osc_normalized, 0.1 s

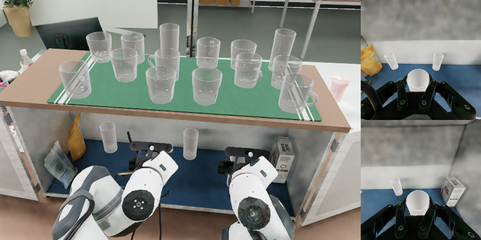R 514 -168 211, 90 -6 -44, -5 -100 2, 61. L 514 111 202, 87 1 -48, 0 -100 -2, 61. Camera -177 1 903, 79 3 -61, 6 -100 2

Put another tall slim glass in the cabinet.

[0.050, -0.025, -0.007, 0.001, 0.001, -0.012, 0.53, 0.053, 0.000, -0.006, 0.000, 0.000, 0.000, 0.51]
